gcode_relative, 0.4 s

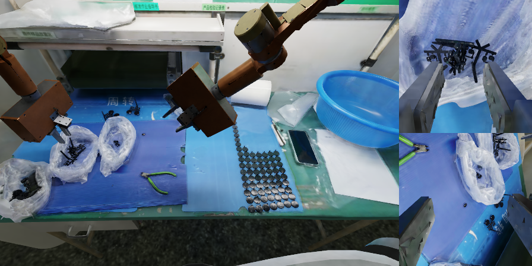R 488 -11 223, 23 67 -70, 45 57 69, 43. L 567 328 132, 1 0 -100, -96 29 -1, 22. Base. Head -10 48. Camera 118 -9 582, 66 -13 -74, -17 -98 2

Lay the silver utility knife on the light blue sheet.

T1 G91 G1 X47.4 Y-93.4 Z-63.4 A-11.2 B-2.9 C8.5 S42.0
T2 G91 G1 X0.0 Y0.0 Z0.0 A0.0 B0.0 C0.0 S21.8
